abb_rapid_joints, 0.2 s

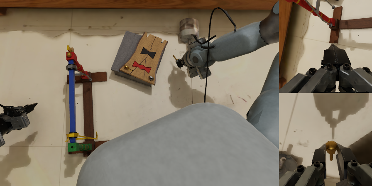R joints 12 38 -110 91 -63 1 -22, 384 -323 79, 30 5 -95, -9 100 2, 18. L joints 11 -1 60 -100 -5 -26 19, 395 306 300, 38 -60 -70, -82 13 -56, 0. Camera 93 13 1203, 20 -9 -98, -41 -91 0
T_ROB_R: MoveAbsJ [12.2,38.1,-110.0,91.1,-63.5,1.1,-22.2], vmax, fine, tool0;
T_ROB_R: g_MoveTo 18.0;
T_ROB_L: MoveAbsJ [11.3,-1.4,60.2,-100.1,-4.5,-25.7,19.4], vmax, fine, tool0;
T_ROB_L: g_MoveTo 0.0;

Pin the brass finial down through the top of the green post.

T_ROB_R: MoveAbsJ [15.9,34.6,-107.8,96.9,-60.2,6.2,-25.5], vmax, fine, tool0;
T_ROB_R: g_MoveTo 0.0;
T_ROB_L: MoveAbsJ [9.7,-3.4,58.9,-97.6,-12.5,-26.0,25.3], vmax, fine, tool0;
